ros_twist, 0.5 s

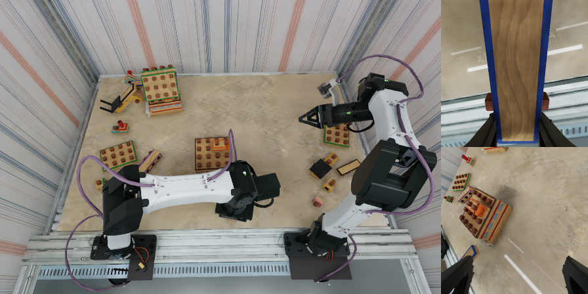R 341 -278 216, 27 76 -59, 50 -63 -59, 69. L 80 -40 93, -2 3 -100, -21 -98 -3, 31. Camera -113 -6 845, 49 0 -87, -2 -100 -1

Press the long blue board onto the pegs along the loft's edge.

right_twist: {linear: {x: 0.000, y: 0.000, z: 0.000}, angular: {x: 0.00, y: 0.00, z: 0.00}}
right_gripper: {position: 0.070}
left_twist: {linear: {x: 0.092, y: 0.063, z: 0.111}, angular: {x: -0.01, y: -0.02, z: 0.16}}
left_gripper: {position: 0.000}
